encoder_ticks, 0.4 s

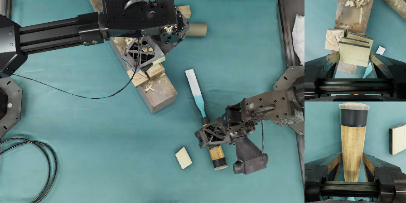R joints 13 1 49 25 29 -113, -113 -182 28, -25 17 -95, -24 94 23, 32. L joints 8 31 -34 6 99 -122, 86 -9 197, 10 10 -99, 65 -76 -1, 47. Camera -148 1 797, 19 -1 -98, -2 -100 1
2195,2056,2611,2335,2376,764,32,2135,2395,1656,2118,3174,663,47

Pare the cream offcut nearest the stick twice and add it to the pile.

2205,2058,2618,2338,2381,766,0,2130,2388,1682,2116,3145,661,3
